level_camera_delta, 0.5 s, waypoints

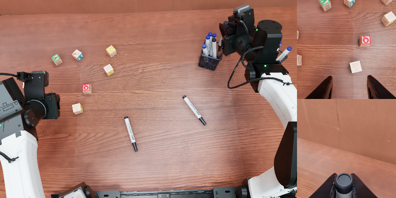R 222 667 489, -37 35 86, 92 0 39, 14. L -316 697 263, 0 80 60, 100 -2 2, 35. Camera 896, -3 94 35, 100 3 0

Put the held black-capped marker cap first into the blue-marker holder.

R500495501501500500495 L497515496494500501501
